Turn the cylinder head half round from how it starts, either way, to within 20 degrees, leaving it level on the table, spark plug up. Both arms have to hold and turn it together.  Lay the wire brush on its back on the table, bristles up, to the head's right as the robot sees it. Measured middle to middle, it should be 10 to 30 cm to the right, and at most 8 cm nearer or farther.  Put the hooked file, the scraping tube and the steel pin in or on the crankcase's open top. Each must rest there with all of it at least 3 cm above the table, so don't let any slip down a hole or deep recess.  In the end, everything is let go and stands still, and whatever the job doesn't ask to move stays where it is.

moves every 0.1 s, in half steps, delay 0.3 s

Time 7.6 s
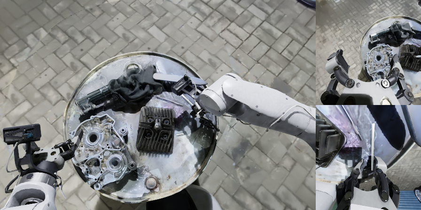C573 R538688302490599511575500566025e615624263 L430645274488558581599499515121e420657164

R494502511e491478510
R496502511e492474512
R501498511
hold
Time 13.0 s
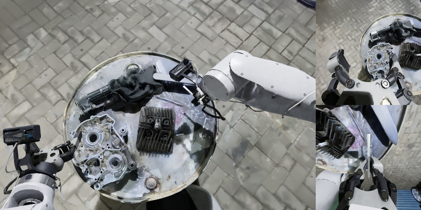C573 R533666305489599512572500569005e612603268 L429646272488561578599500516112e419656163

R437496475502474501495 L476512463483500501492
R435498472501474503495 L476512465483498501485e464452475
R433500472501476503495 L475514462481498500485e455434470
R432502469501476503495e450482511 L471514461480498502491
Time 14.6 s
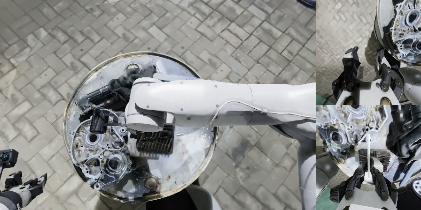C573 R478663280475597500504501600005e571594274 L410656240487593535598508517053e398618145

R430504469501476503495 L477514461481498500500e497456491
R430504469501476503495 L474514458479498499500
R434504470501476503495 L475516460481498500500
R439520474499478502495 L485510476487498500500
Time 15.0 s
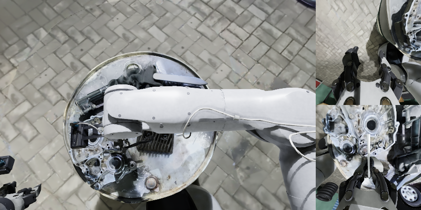C573 R466663275474596497487500599005e560595272 L406659233486596525598509517053e397611142

R441536474499480502495 L495506490
R447542474499484502495
R471548484500492500495
R491554495
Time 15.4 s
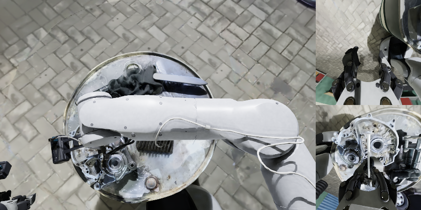C573 R453665269473596493470499596005e548597268 L402661227486598515598511517053e397604141

R502542501
R502526501
R501510503500500500514
R501504503500500500507
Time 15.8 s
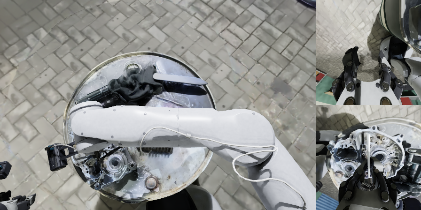C573 R448675266473596492465499594005e541602265 L402661227486598514598511517053e397604141

R501490503
R501478503
R501450503
R501432503
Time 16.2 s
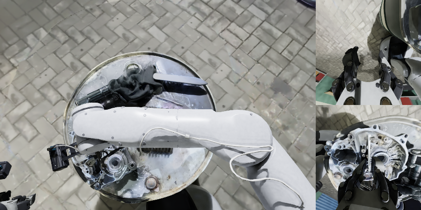C573 R448675266473596491465499594013e541602264 L402661227486598514598511517053e397604141

R499430504
R528456509499502502507
R558476515499504502507
R567486520500504500505
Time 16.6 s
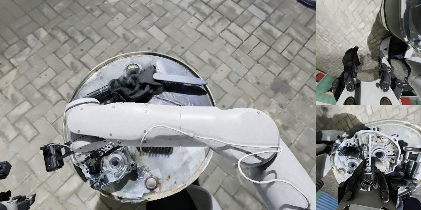C573 R448664266473596491465499594013e544598266 L402661227486598514598511517053e397604141

R566492517499504502500 Le501488498
R570500517 Le501488498
R576502519502506501500
R548502514
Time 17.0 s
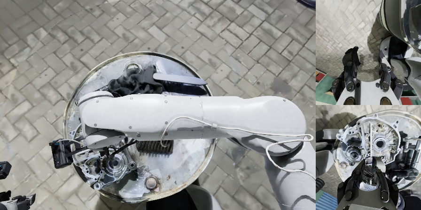C573 R459661268472596491467499594019e554595270 L402660227486598514598511517053e397603141

R546502513
R561504514499504502500
R575506521499506502500
R550504514
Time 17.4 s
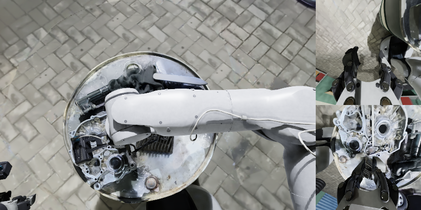C573 R470661270471595492469498595019e567594273 L402661227486598514598511517053e397602141

R548504514500504500500
R561504514499504502500
R576506519499506502500
R548504514
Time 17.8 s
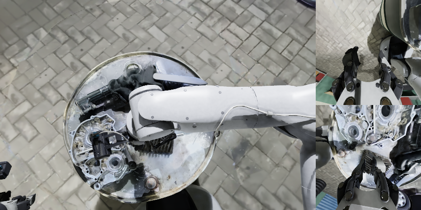C573 R481662272470595492471499596019e579595275 L402661227486598514598511517053e397602141

R546504513500504500500
R561504514500504500500
R572506517500506500500
R572506517501506503500
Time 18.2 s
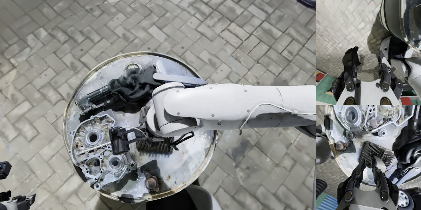C573 R493663274469595493474499597019e591595274 L402661227486598514598511517053e397602141

R575506516
R577506517499506502500
R547504511
R543518510
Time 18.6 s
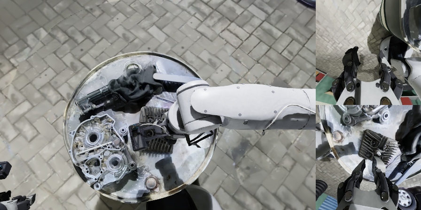C573 R507664277468595494476498597019e603596271 L402661227486598514598511517053e397602141

R551534511500504500500
R546532509498506499500
R528544503
R520554502
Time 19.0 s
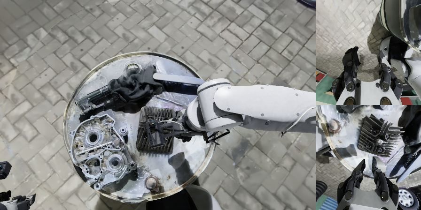C573 R515666279467594495479498598019e611598268 L402661227486598514598511517053e397602141

R520556498
R513544498
R508538501498502499500e505526497
R506532500e505524497
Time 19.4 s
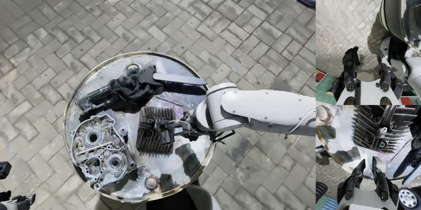C573 R521675280467594495480498598019e616602265 L402661227486598514598511517053e397602141

R506526500
R506522502
R505518504
R504518501
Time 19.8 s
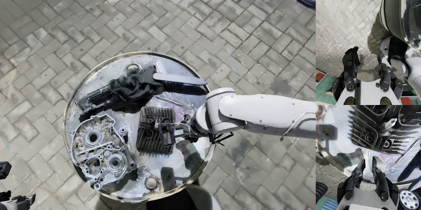C573 R522681280467594495481499598019e617606265 L402661227486598514598511517053e397602141

R504516501 Le501490498
R504518501 Le501490498
R504516501
R504510501
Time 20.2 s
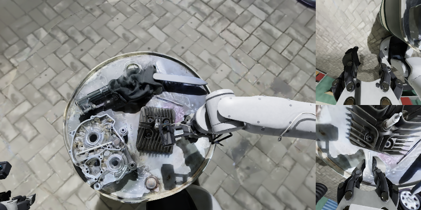C573 R522684280467594495481499598019e617607265 L402660228486598515598511517053e397602141

R504506501
R501504503
R501504503
R502504501
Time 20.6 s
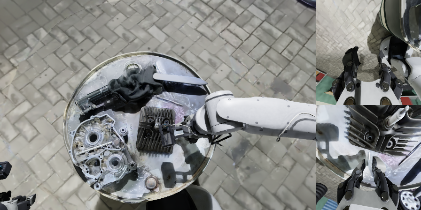C573 R522686280467594495481499598019e617608265 L402661227486598514598511517053e397601141

R502504501
hold
hold
hold
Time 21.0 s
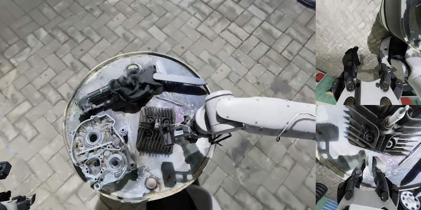C573 R523686280467594495481499598019e617608265 L402661227486598514598511517053e397601141

hold
R502504501
R502510501
R501514498
R501510498
R500508500
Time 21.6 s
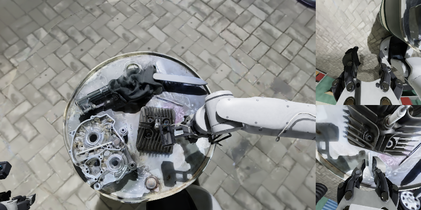C573 R523687280467594495481499598019e617608265 L402661227486598514598511517053e397601141

R500510500
R501514498
R499512497
R498510499
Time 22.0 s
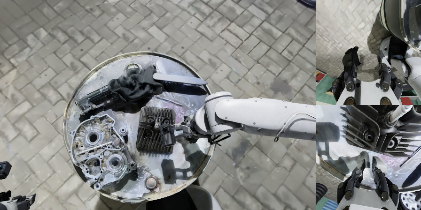C573 R523689280467594495481499598019e616609265 L402661227486598514598511517053e397601141

R498508499
R500510500
R500510500
R501510498
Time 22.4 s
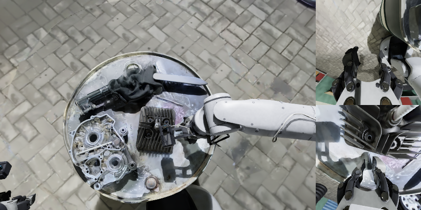C573 R523691280467594495481499598019e616610266 L402661227486598514598511517053e397601141

R500500500
R500500500
hold
R500498500
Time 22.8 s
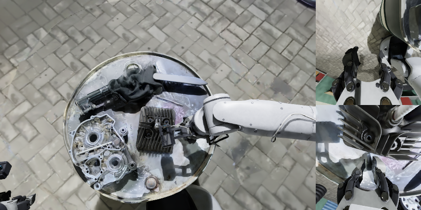C573 R522692280466594495481498598019e616610266 L402661227486598514598511517053e397601141

R503498499
R503500499500500500492
R502502501500500500492
R500502500500500500484
R501500498500500500488
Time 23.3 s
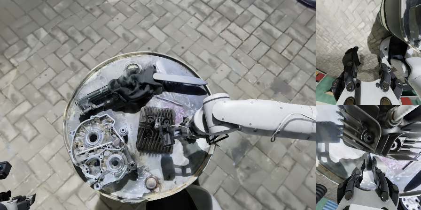C573 R522692280467594495481499598017e616610266 L402661227486598514598511517053e397601141

hold
hold
hold
R500486500
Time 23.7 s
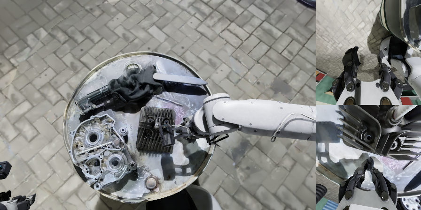C573 R523692280467594495481499598004e616609266 L402661227486598514598511517053e397601141

R500472500
R497434501
R497404503
R496382507
R496378507
R496424507e508486494
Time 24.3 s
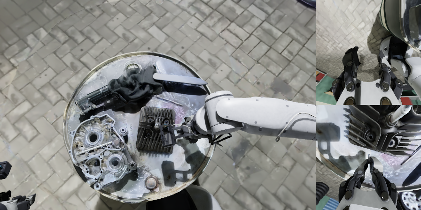C573 R523684279468594494482500598004e617607265 L402661227486598514598511517053e397601141

R496472507e505502497
hold
hold
hold
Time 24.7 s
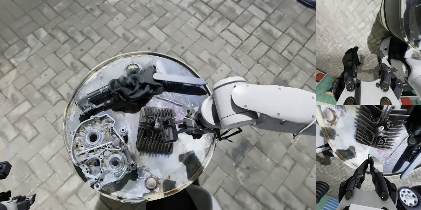C573 R523667280467594495482499598004e618602264 L402661227486598514598511517053e397601141

hold
R471490499500508500496
R443482500500516500496
R427476499502518501496
R454484500502510501496
R453490497500514500496
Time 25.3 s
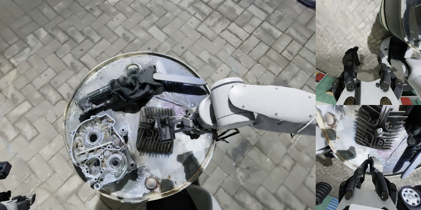C573 R517665280467594497488499599004e615601266 L402661227486598514598511517053e397601141

R438494503500530500496
R446494497500520500496
R445498495499518502496
R433500499499530502496
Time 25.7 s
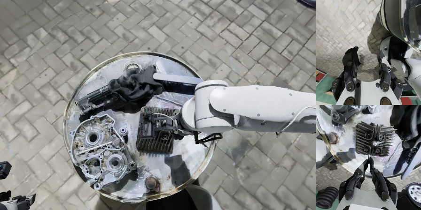C573 R507663281467594503504499600004e605600270 L402661227486598514598511517053e397601141

R444500496500520500496
R442498496500520500496
R433500499500530500496
R445500495500520500496
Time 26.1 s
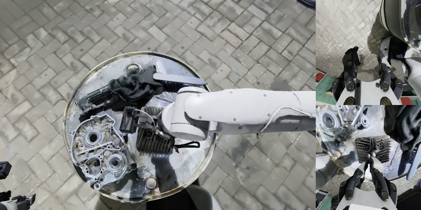C573 R496663280467594508520499598004e594599274 L402661227486598514598511517053e397601141

R443500494499518502496
R433500499499528502496
R449500496500520500496
R447500493500520500496
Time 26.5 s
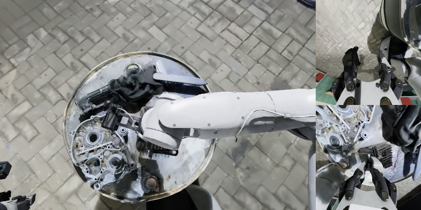C573 R485663281469594514538499593004e582599275 L402661227486598514598511517053e397601141

R435500500500528500496
R443500494499520502496
R443502494499522502496
R433504499500532500496
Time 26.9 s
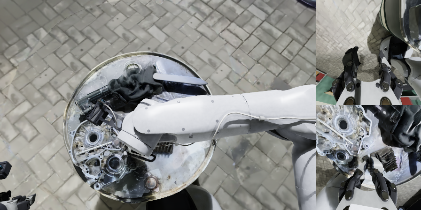C573 R474663281473594520555498584004e570599274 L402661227486598514598511517053e397601141

R449502494500520500496
R454520491500512500496
R449538500500514500496
R447544495498514499496
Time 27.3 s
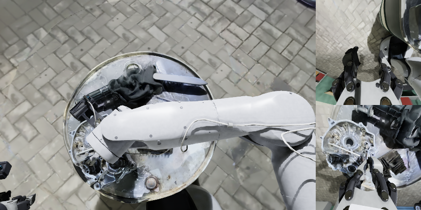C573 R464663280476594524567499574004e557601272 L402661227486598514598511517053e397601141

R470548496498508499496
R490550499
R500540500
R500524500
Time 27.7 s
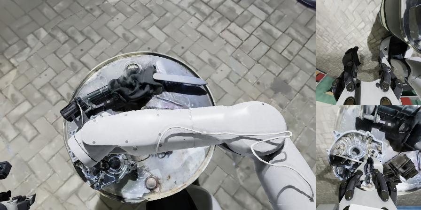C573 R454671280478594525574499567004e548605268 L402661227486598514598511517053e397601141

R499510502502500501514
R499502502502500501508
R500488500500500500505
R499476502
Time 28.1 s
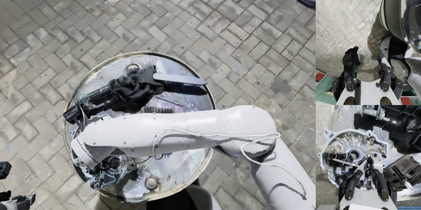C573 R454677280478594525574499567006e546609267 L402661227486598514598511517053e397601141

R499438502
R499408502
R521422520502496501510
R548456535501492498510
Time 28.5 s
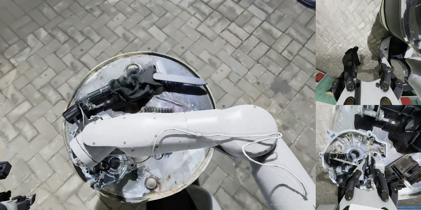C573 R455672279479595524574499567013e548606268 L402661227486598514598511517053e397601141

R559478538499494497507
R559490538499492497500
R563500540497488495500e558480517
R566506543497490495500e558480515
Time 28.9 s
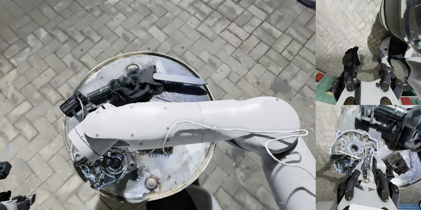C573 R462661284478595523571499571021e554599270 L402661227486598514598511517053e397601141

R565504547499490496500
R566504543499490496500
R568504541499490496500
R541502528499494497500
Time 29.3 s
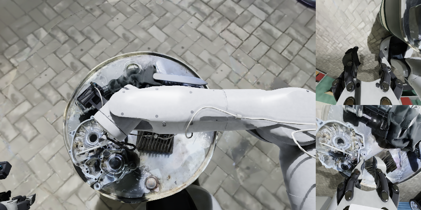C573 R474662291479596519563499578022e565596273 L402661227486598514598511517053e397601141

R541504528499494497500
R553504532497490497500
R568506543497490495500
R541502528
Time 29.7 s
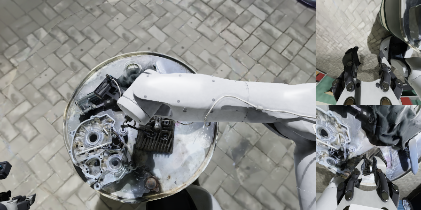C573 R484663296480597516557498582022e574596275 L402661227486598514598511517053e397601141

R540502526499496497500
R553504532499490497500e535486497
R568506543499490496500e541484497
R546502532499494496500
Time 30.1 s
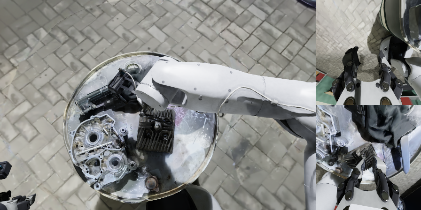C573 R493664302481597513552498585022e580596275 L402661227486598514598511517053e397601141

R541512528499494497500
R548524533497488497500
R547526530497492497500
R531542521
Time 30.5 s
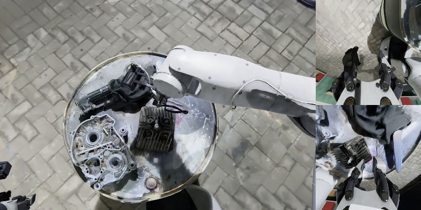C573 R503666308483598510544498590022e587595274 L402661227486598514598511517053e397601141

R519552513501498498500
R518552508e499510502
R511542506
R506534506499500497500
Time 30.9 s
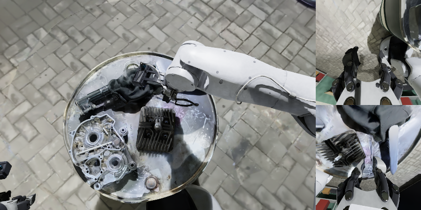C573 R510674313484598509540498592022e589597274 L402661227486598514598511517053e397601141

R501528503
R501524503
R501520503
R501516503500498500500
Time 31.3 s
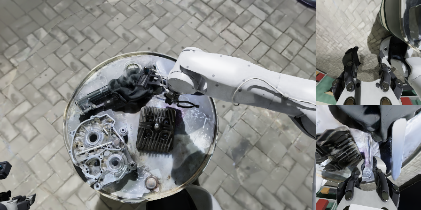C573 R512681313485599508539499592022e589599275 L402661227486598514598511517053e397601141

R499514502
R501514503
R501514503
R501514503
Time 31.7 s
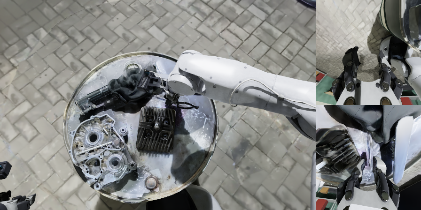C573 R512684313485599508538499592022e588601275 L402661227486598514598511517053e397601141

R499508502
hold
hold
hold
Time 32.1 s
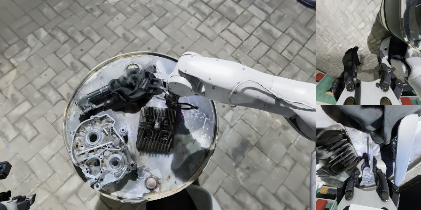C573 R512686314485599507538499592022e588602275 L402661227486598514598511517053e397601141

R499506502
R499510502
R500514500500498500500
R499512502
R500512500
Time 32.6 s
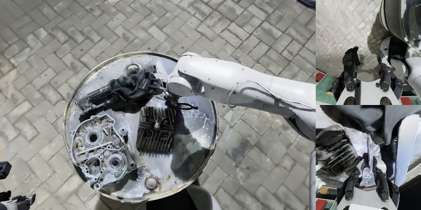C573 R512687314485599508538499592022e588602275 L402661227486598514598511517053e397601141

R499512502500498500500
R500514500
R500512500
R500508500
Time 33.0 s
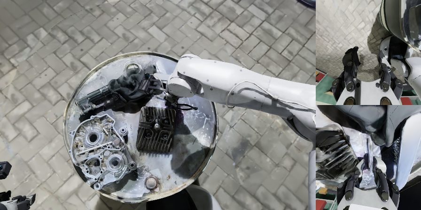C573 R512689314485599507537499593022e587603275 L402661227486598514598511517053e397601141

R499506502
R499508502
R500508500
R500508500
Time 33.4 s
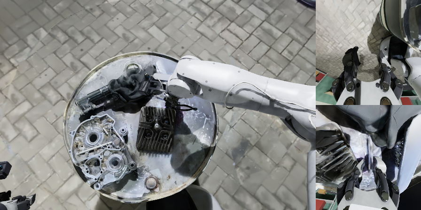C573 R512691314485599507537499593022e587604275 L402661227486598514598511517053e397601141

R500508500
R500508500
R500508500
R501510498
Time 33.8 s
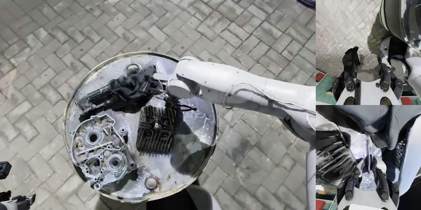C573 R512693314485599507537499593022e587605275 L402661227486598514598511517053e397601141

R500500500
hold
hold
hold
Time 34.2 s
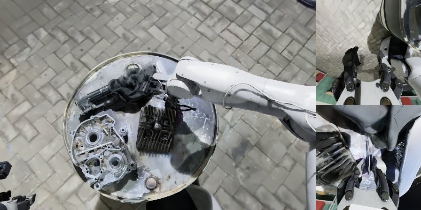C573 R511693314484598508537499593022e586605275 L402661227486598514598511517053e397601141

R500502500500500500492
R500504500500500500492
R500504500500500500481
R501502498500500500485
R499502497500500500494
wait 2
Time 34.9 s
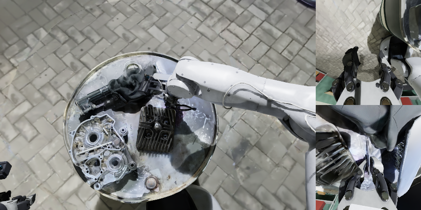C573 R512693314485598508537498593005e586605275 L402661227486598514598511517053e397601141

hold
R501488498
R501474498
R501432503
R498400506
R494378511
